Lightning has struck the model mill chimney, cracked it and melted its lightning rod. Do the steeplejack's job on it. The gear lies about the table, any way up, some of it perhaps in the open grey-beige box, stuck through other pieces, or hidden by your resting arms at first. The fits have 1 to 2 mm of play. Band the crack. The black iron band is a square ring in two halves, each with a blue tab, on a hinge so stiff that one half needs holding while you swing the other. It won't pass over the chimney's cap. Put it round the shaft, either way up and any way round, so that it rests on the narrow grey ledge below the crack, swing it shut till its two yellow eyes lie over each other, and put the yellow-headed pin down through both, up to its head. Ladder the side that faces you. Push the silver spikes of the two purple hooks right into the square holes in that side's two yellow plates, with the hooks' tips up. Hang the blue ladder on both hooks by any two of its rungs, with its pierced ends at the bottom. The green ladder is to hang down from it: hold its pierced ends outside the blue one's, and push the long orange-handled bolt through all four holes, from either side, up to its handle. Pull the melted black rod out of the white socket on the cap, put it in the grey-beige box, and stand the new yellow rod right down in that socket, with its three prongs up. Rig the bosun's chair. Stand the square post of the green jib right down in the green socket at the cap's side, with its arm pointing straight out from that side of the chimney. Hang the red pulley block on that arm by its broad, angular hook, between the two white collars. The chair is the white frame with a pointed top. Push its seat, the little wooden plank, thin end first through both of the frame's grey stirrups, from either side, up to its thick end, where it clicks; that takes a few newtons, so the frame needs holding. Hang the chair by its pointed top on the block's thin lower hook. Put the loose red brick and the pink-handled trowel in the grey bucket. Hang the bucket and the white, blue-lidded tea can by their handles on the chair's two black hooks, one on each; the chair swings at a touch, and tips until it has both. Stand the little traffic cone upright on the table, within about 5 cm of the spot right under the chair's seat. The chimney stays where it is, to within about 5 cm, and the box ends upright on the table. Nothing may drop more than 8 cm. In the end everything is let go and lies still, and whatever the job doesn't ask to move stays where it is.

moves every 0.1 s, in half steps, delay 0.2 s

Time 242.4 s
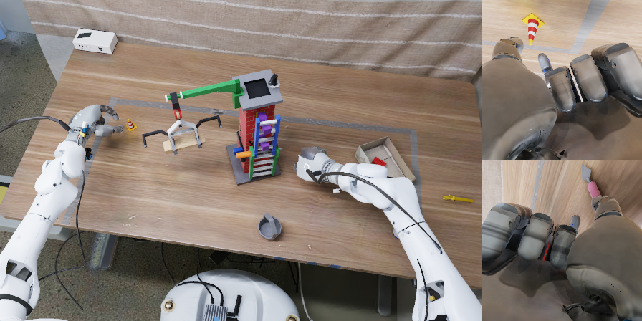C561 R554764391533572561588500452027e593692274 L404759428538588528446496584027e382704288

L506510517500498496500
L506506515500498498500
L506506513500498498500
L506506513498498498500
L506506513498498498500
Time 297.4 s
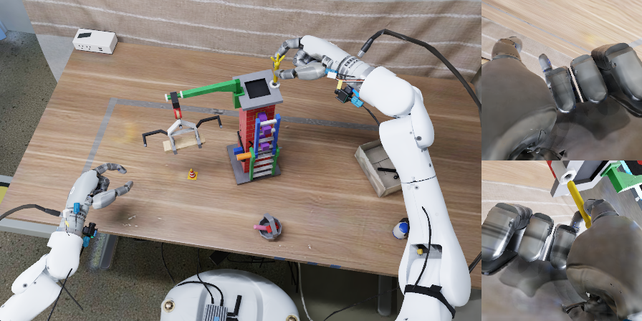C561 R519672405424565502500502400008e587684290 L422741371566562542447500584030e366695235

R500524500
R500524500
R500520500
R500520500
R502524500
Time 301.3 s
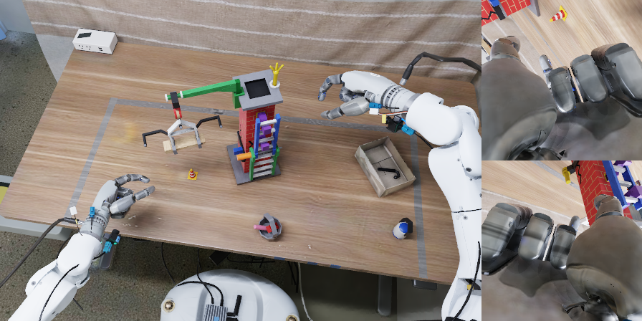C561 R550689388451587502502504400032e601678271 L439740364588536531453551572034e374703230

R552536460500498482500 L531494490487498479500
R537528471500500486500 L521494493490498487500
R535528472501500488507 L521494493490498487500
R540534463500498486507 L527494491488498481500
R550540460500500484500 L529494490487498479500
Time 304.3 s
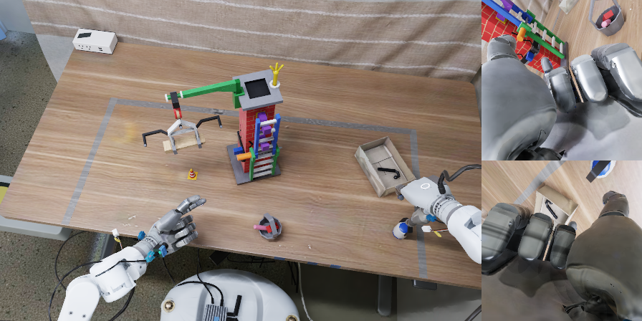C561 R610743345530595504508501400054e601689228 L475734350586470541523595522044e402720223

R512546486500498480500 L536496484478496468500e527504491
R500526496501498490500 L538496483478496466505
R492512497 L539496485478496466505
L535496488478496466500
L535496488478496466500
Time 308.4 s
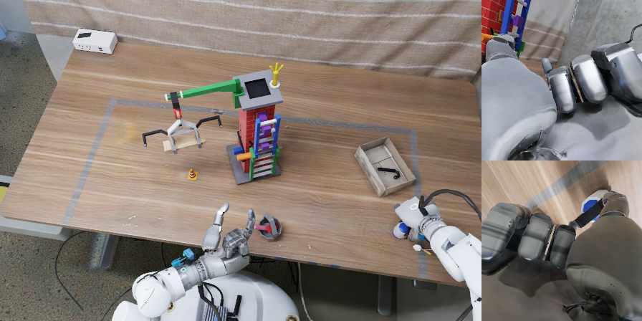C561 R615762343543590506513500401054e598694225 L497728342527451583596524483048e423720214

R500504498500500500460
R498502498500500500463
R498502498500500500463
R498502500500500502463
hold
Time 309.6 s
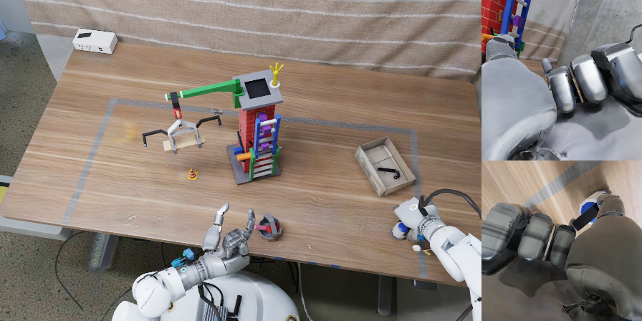C561 R614760342541591505513500401041e598693225 L497728342527451583596524483048e423720214

R442468517506474499490
R442468519506474499490
R438466522506474499490
R434464522506474499490
R459476515504484500490
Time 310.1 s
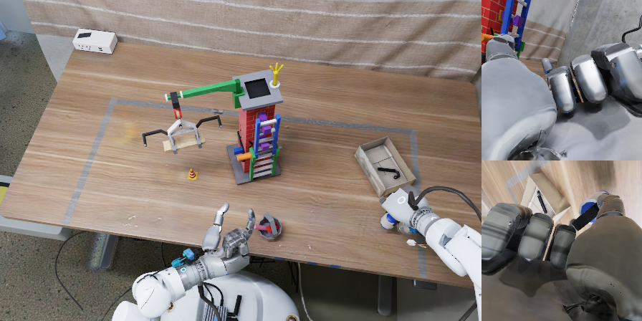C561 R602751346540590518533504406041e600690226 L497728342527451583596524483048e423720214

R458478515504484500490
R444474517506480499490
R430468521508474499490
R454476516504482500490
R455478513504484500490
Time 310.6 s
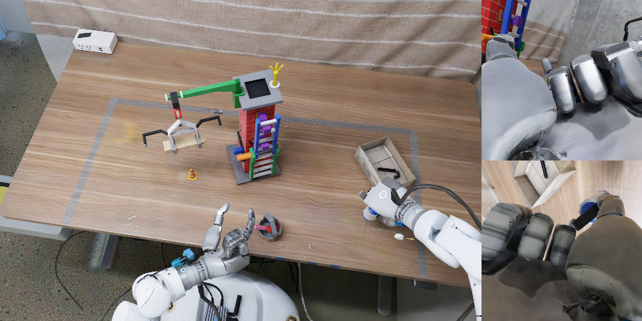C561 R587744350535589530551509414041e602687230 L497728342527451583596524483048e423720214

R444474517506480499490
R430470519506476499490
R453476514504484500490
R451476512506484499490
R439474513506478499490
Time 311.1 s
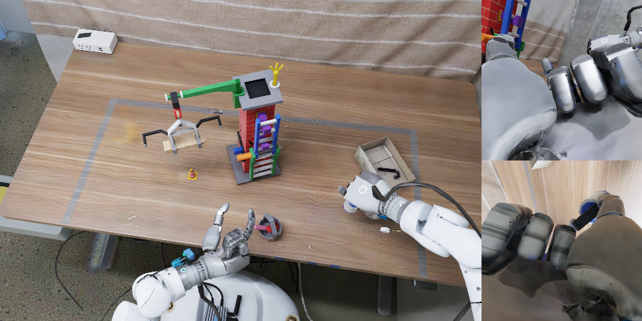C561 R575739353530588537563511423041e604685235 L497728342527451583596524483048e423720214

R427470515506474499490
R453478514506484499490e497508527
R451478512506484499490e495514527
R439476511506480501490
R427468515506476501490
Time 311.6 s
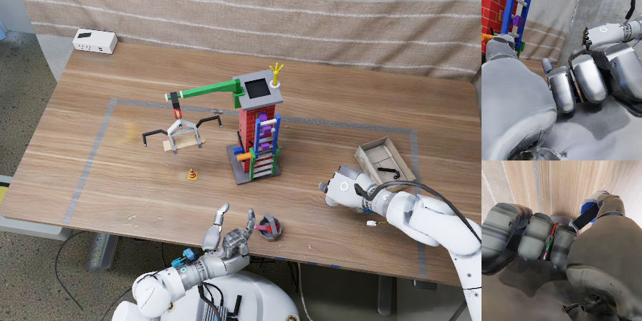C561 R561735356523586545575513435041e604683242 L497728342527451583596524483048e423720214

R453476512504484500490
R451476510506482499490
R438474507508478499490e492514537
R424470507508476499490e489514546
R447474508506484501490
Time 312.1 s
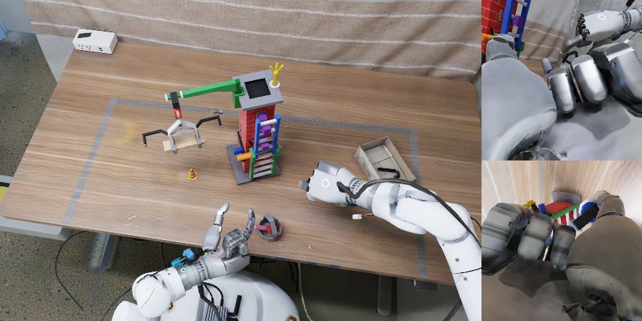C561 R548730357515585551584516448041e604684249 L497728342527451583596524483048e423720214

R451476508506482499490
R438476505506476499490
R426472503506474501490
R454478506506484501490
R454478502506482501490e499486528
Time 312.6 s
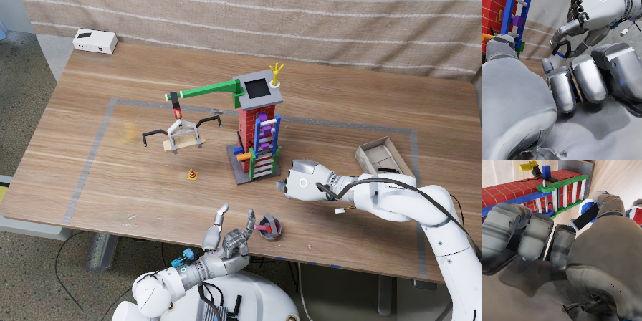C561 R533725358505583556592517466041e602686258 L497728342527451583596524483048e423720214

R439478495506476499490e498484536
R433476494508474499490
R432474490508472499490
R434476486508474501490
R442478489508476501490e498480532
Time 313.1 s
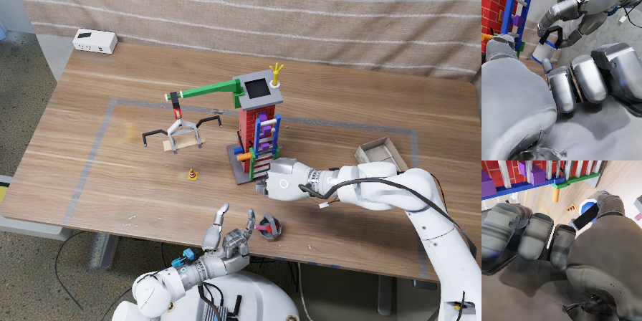C561 R519721356494580560597518485041e600685267 L497728342527451583596524483048e423720214

R463484492504484502490e506470519
R477488493504488498490
R477492491504488498490
R474490487504486500490
R479492490504490502490e505480507
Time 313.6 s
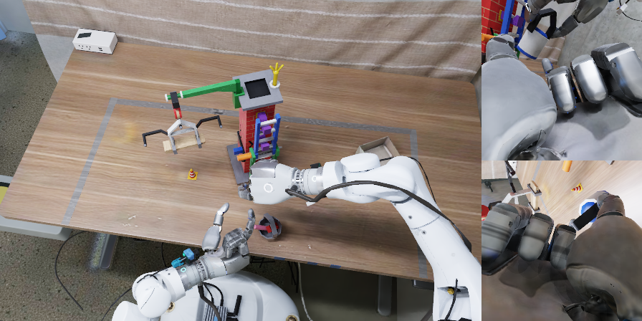C561 R508718353484577561598519502041e599682273 L497728342527451583596524483048e423720214

R481492494502492502490e509474505
R487496493502492498490
R487494495504492500490
R485494496504492500490
R485494494502494500490e505484505
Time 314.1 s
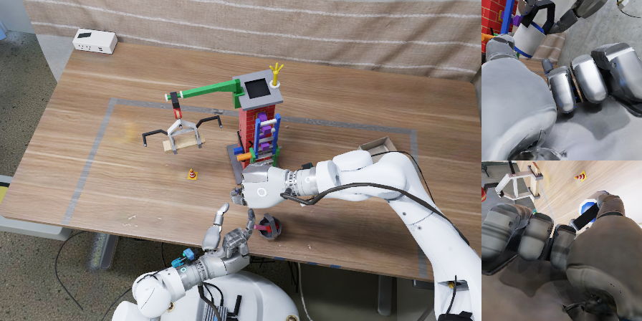C561 R504717351479576561598519510041e599680275 L497728342527451583596524483048e423720214

R489494495e506482503
R498496498
hold
hold
hold
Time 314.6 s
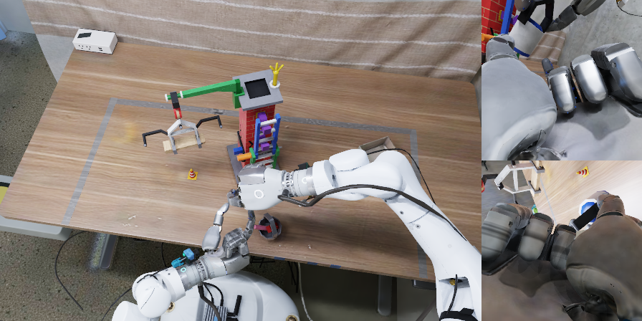C561 R503716350477576561597519513041e599678276 L497728342527451583596524483048e423720214

hold
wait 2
L507486521502498498500
Re500500500 L507486521e498508516
L512478531502496498500
L509484525
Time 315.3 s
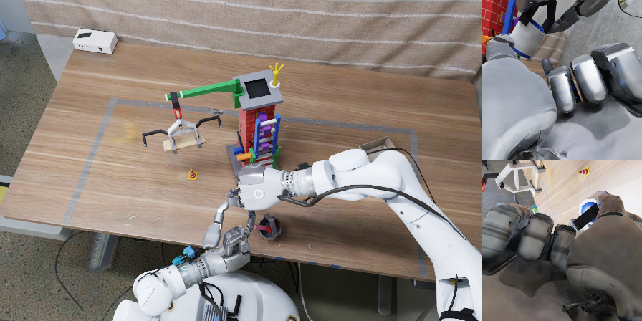C561 R502716350477576561597519513041e599678276 L498727344526450583596523484048e424721215

L508482519
L506490513
L505490511
L505490511
L505494507
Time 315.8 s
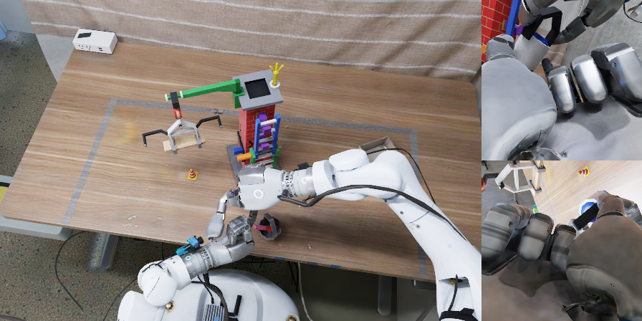C561 R502716350477576561597519513041e599678276 L499724349524450583596523486049e425723219

L502496504
L502500502500500500460
L502500502500500500460
L502500502500500500468
L500500500502500500468
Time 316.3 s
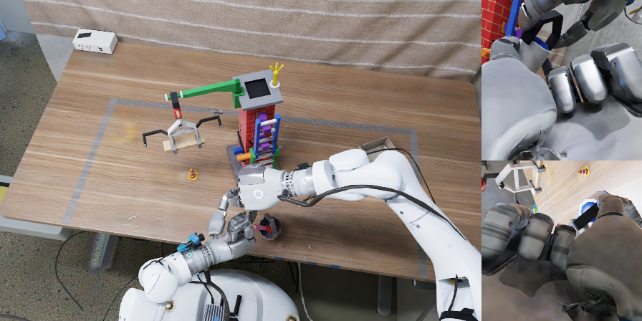C561 R502716350477576561597519513041e599678276 L500723350524450583596523486036e426723220

L500500500502500500468
hold
hold
hold
hold
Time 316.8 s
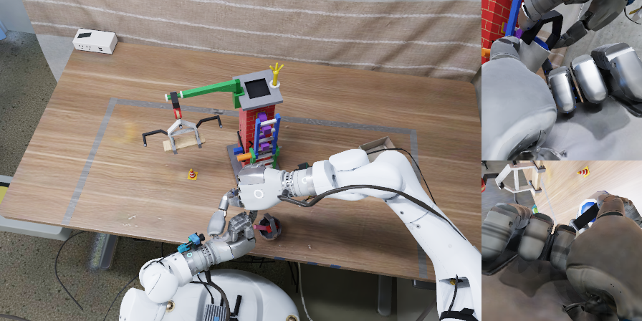C561 R502716350477576561597519513041e599678276 L500723350524449583596523486036e426723220

R500500500500500500525
R500500500500500500525
R500500500500500500518
hold
hold
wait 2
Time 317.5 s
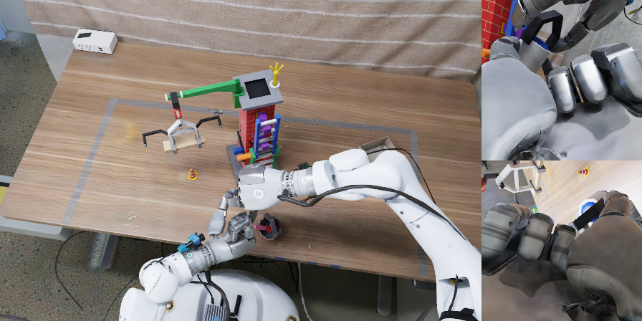C561 R502716350477576561597519513058e599677277 L500723350524449583596523486036e426723221

R507472495
R513442492
R514454502
R499454506
R483444496e504458518
R480438498e504454520
R476444503
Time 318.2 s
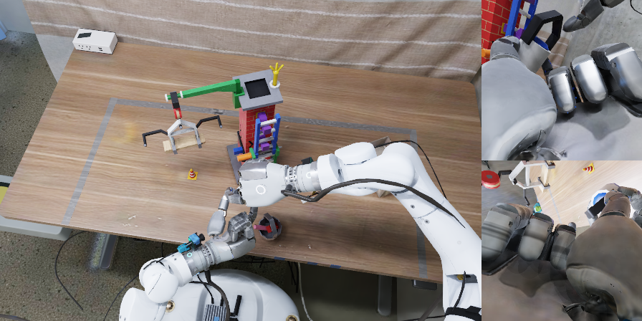C561 R502705348476576560597520513058e600673278 L500723350524449583596523486036e426723221

R464444502
R456440503
R470458506
R469458508
R461452507
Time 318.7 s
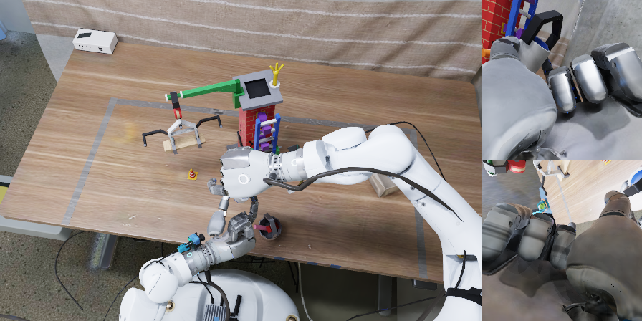C561 R493691347477576561597519513058e598665286 L500723350524449583596523486036e426723221

R453442508e479456541
R467458508e485464528
R467460512
R460454517
R450444518
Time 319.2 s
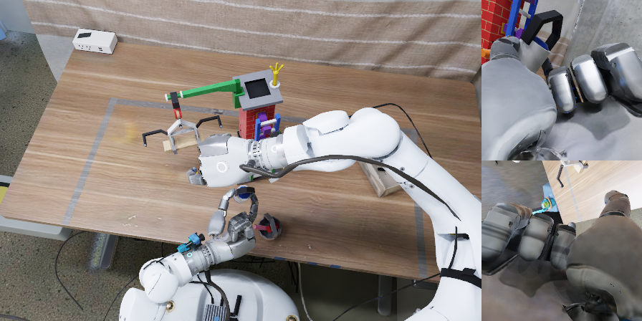C561 R483680348477576561597519513058e593657294 L500723350524449583596523486036e426723221

R466460516
R496484537
R519500556
R518504548
R523508523
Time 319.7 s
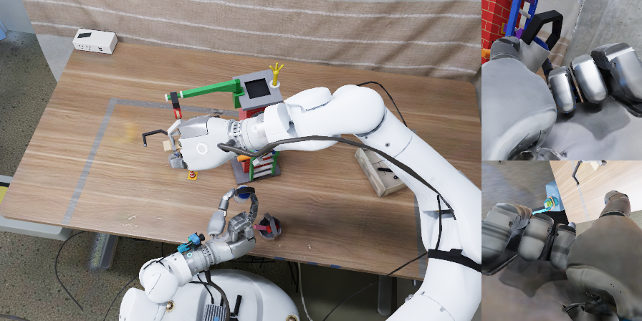C561 R477672354477575561597519514058e587652301 L500723350524449583596523486036e426723221

R531512510
R537518510
R531516508
R525514507e516494484
R521510506e516490484
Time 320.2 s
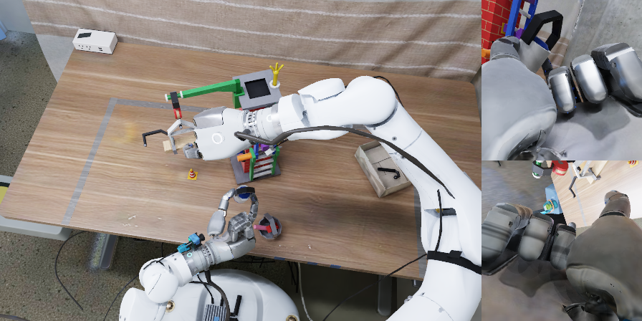C561 R484675359477575561597519514058e588653300 L500723350524449583596523486036e426723221

R521510506
R517508504
R517510504
R517510504
R512506503e511488489
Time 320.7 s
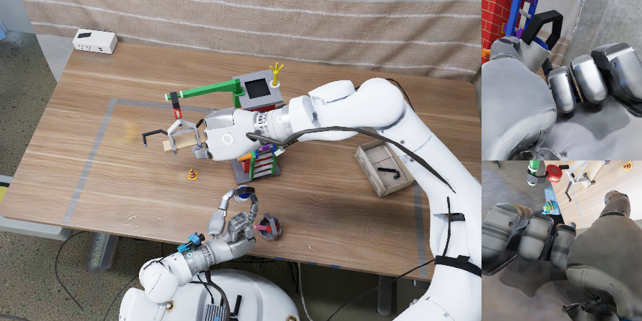C561 R488677359477575561597519514058e591653297 L500723350524449583596523486036e426723221

R506504503e509486491
R504502503
R504502502
hold
hold
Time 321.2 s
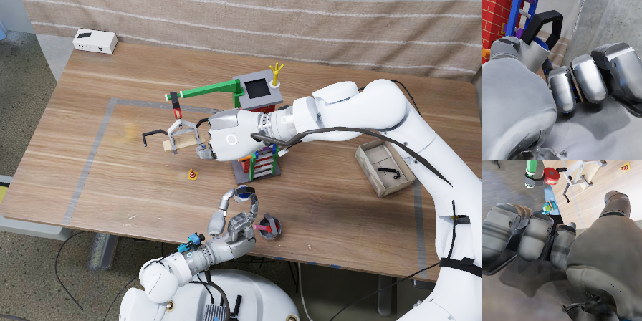C561 R489678360477576561597519513058e592652296 L500723350524449583596523486036e426723221

hold
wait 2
L498498504498498500490e500500502
L494490517498496496490e501504508
L490478531495492491490e500508518
L482470549492486487490e499510526
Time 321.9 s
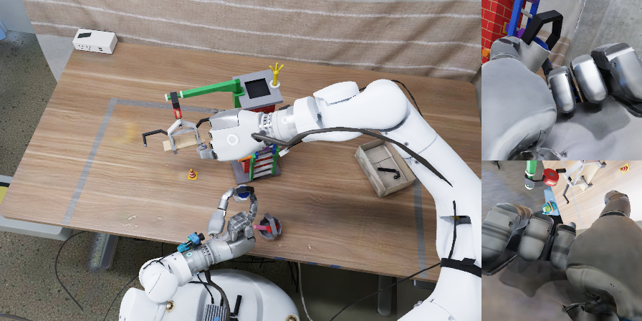C561 R489678360477576561597519513058e592652296 L499723351523450584597522487036e426723221

L479464557492484485490e498512534
L477462561490482483490e499514540
L477462563488480481490e498514547
L479466561483482480490e498514551
L485474556482484482490e499514555
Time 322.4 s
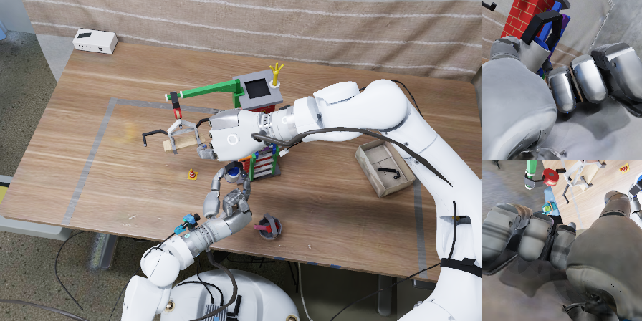C561 R489678360477576561597519513058e592652296 L492716366501458591600508502036e425726229

L488480550480484484490e497512557
L495486539480486484490e497510557
L500492530478488488490e499508555
L505502522477492491490e499506555
L508502513479494492490e498504551
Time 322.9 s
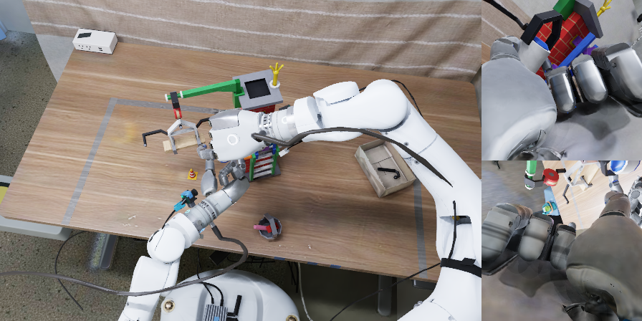C561 R489678360477576561597519513058e592652296 L488715377484476596599496515036e424729241

L509506507481494496490e498502547
L510508501484496500490e497502541
L512506497488500499490e498500532
L510504497490500499490e499500524
L506502497e500500516
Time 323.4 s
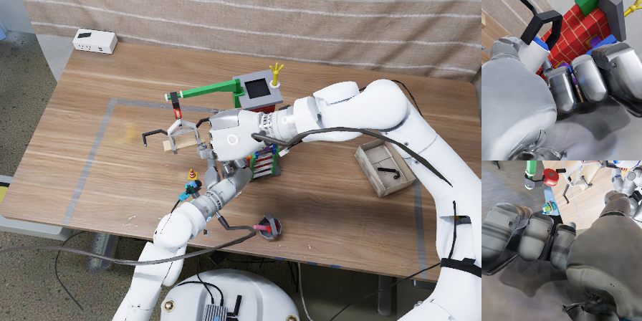C561 R489678360477576561597519513058e592652296 L489718379478494597597496522036e424730252

L504496498e501500508
L504498498
hold
hold
hold
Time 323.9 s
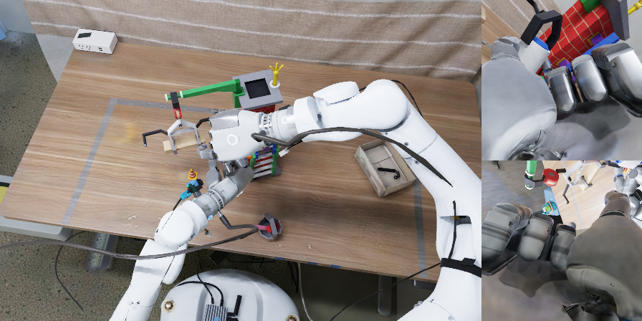C561 R489678360477576561597519513058e593652295 L489719379477498597597497523036e424730255

L499498512500502502490
L497498525502506504490
R528510497497508506500 L491496529
R556520495493516511500 L489498527e527500503
R574528493491520511500 L493496523e536500498
R548520494493514509500 L498500514
R547520492493514509500 L494502515
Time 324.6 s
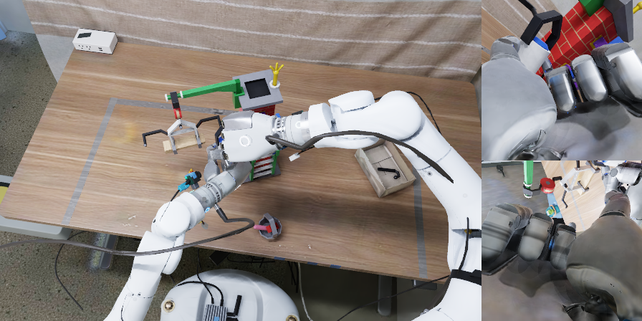C561 R498680359478576561597525504058e598654288 L489718384480496598598498519036e425730258

R557522491491516511500 L494498519
R574530493491520511500 L493498523
R548522494493514509500 L496496517e521500504
R548524494493514507500 L496498515e522500499
R557524491493516511500 L496504517
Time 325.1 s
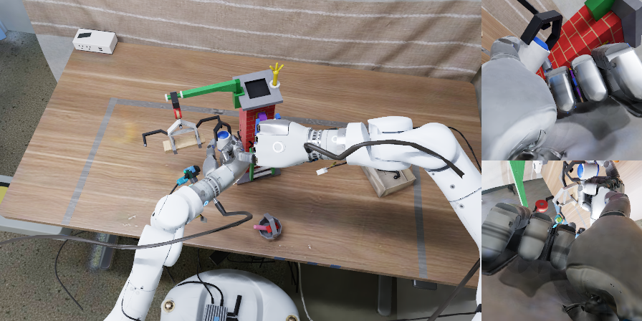C561 R511685358479578559594533490058e606656272 L487719388480496598598499520036e427730259

R573528491492520513500 L492506519
R552524494493514507500 L496500515
R550526494493514507500 L499506506496500498490
R558524493491518511500 L500514502490500497490
R574532493489522511500 L500518500487500495490e523498505
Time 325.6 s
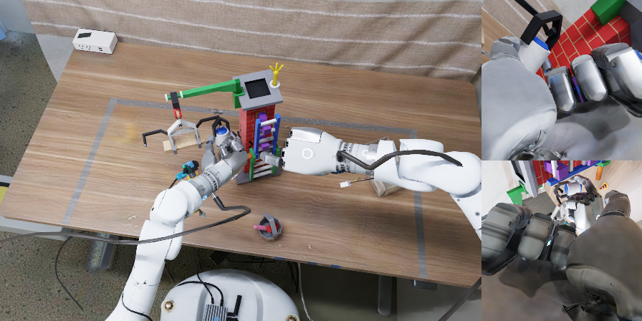C561 R524689356479579558589541477058e609655259 L487720391480497598598498520036e430729261

R551528492491514507500 L500508502492500497490e522498501
R557532489491516511500e497538456 L494510499490502499490
R567534490490520513500 L489514495488506499490
R577538487488522516500 L488512497486506500490
R563532488489518511500e494564464 L488506499492504501490
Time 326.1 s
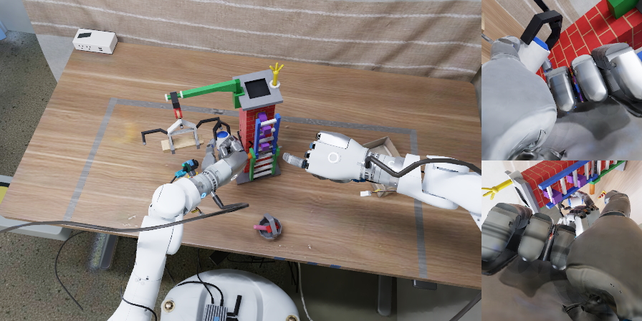C561 R537693356481580557582545464059e609661249 L487724390483508598598499517036e432729262

R567534488490520513500e492590469 L488504503502504504490
R568526492492520517500 L486512502505508505490
R572524493492522515500 L484522500505510507490
R550518496493516509500e490544481 L486516500505506505490
R550518494493514511500e490542483 L488516501509504505490
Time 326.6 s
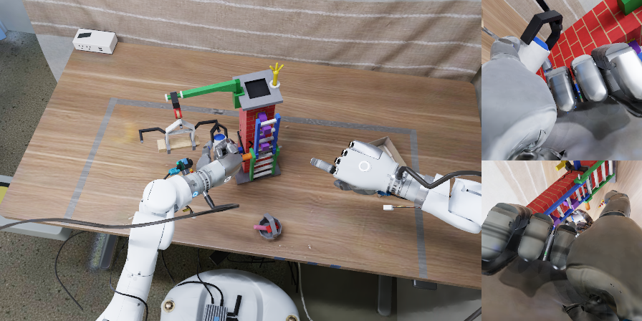C561 R551699353481582554571549450059e607673242 L484726390488509599599502512036e428729264

R560516495493516513500 L490514501513506507490
R576522495493522513500 L482522502515504506490
R550518494495514509500 L486516502509502505490
R550520494493514511500 L486520502508502503490
R558520493493516511500 L488514503514504502490
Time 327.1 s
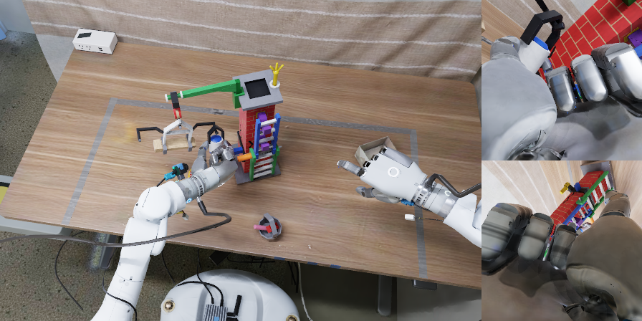C561 R565704352481583552559552438059e605681236 L482729390492498600600505508036e422730259

R562524493493518511500 L484522502512502503490
R547520492493514509500 L484520502510502501490e503502475
R530512494495510507500e503492488 L490512501e512502482
R514506498e503488492 L484518500508500499490
R506504497 L482518502514502498490
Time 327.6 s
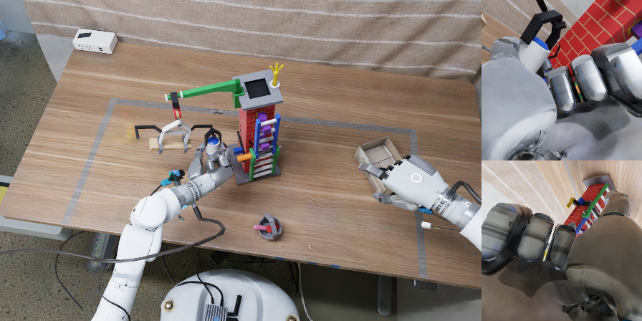C561 R577708351480584550546553429059e604683233 L479733391495488599600506505036e419730254

R504502498 L478526501514502498490
L484518500506502499490
L486514500504502500490e517502490
L488508501506502497490e523502489
L484516502505500495490
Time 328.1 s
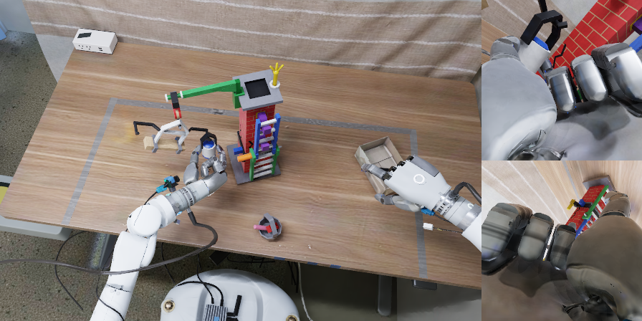C561 R577708351480585550546553428059e605682232 L477735391498478598600504504036e417729252

L482516500506500497490
L482514500508500497490
L488510499
Re504490500 L494508501e512500497
Re504490500 Le514502498
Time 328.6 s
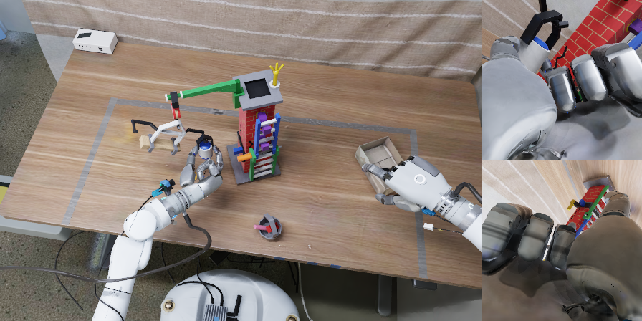C561 R578708351480585550546553428059e605681232 L474738391498472596600501503036e419730250

hold
L496502500
hold
hold
hold
hold
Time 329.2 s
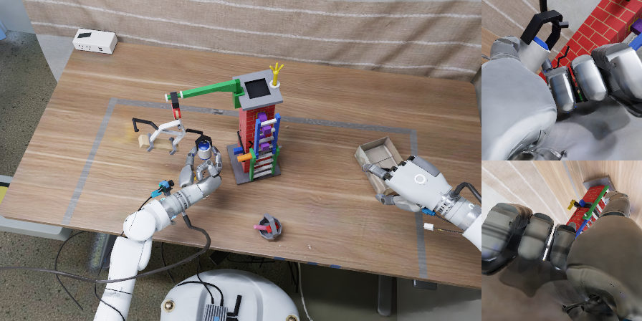C561 R578708350480585550545553428059e605681232 L474738391498472596600501503036e420730250

hold
L500500500500500500524
L500500500500500500524
L500500500500500500518
hold
hold
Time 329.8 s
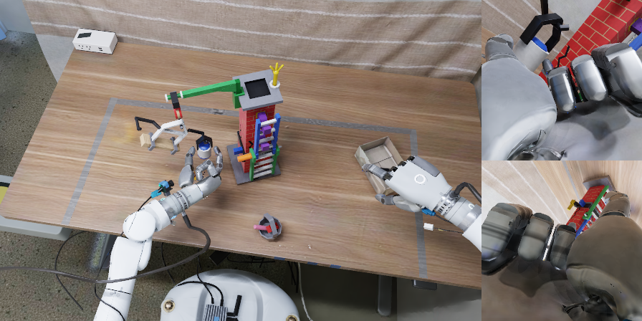C561 R578708351480585550545553428059e605680231 L473738391498472596600501503053e420730250

hold
hold
L500500470
L503500439
L502502453
